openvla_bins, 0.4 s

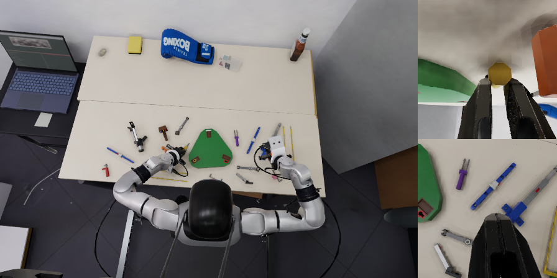R 236 44 963, -20 -34 92, 96 -25 12, 0. L -118 50 1110, 37 -25 90, -82 -55 18, 11. Camera 1079, 1 -33 -94

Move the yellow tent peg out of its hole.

128 128 128 128 128 128 0 128 128 128 128 128 128 0
